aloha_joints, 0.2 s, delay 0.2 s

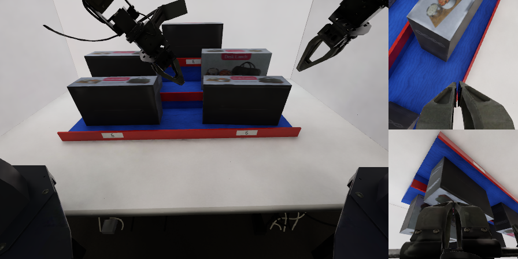R joints -6 -24 50 30 44 -65, 294 -241 204, 39 31 -86, -64 77 -1, 0. L joints -26 -1 41 -52 31 78, 300 48 171, 22 -57 -79, -91 -41 5, 0. Camera -95 5 317, 80 1 -60, 1 -100 -1
[-0.445, -0.015, 0.716, -0.916, 0.534, 1.359, 0.00, -0.111, -0.419, 0.877, 0.523, 0.764, -1.128, 0.00]

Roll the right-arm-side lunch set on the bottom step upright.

[-0.506, 0.111, 0.697, -1.828, 0.328, 2.198, 0.00, -0.401, -0.099, 0.798, 1.034, 0.897, -1.960, 0.00]
